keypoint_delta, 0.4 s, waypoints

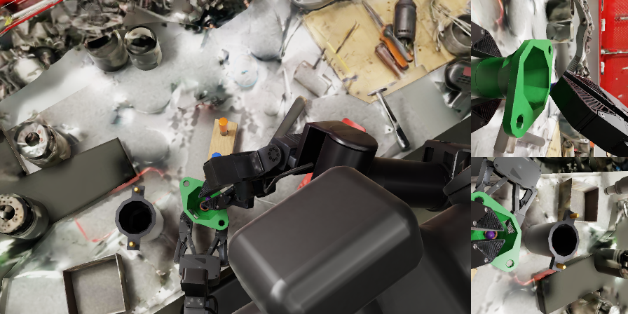R -51 1052 155, -59 79 -18, -29 0 96, 11. L -62 1153 150, 6 26 96, 100 0 -6, 50. Camera 1203, 0 98 22, 100 0 0

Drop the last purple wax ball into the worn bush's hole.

R489507495498500510503500489 L500500500457500503543500497
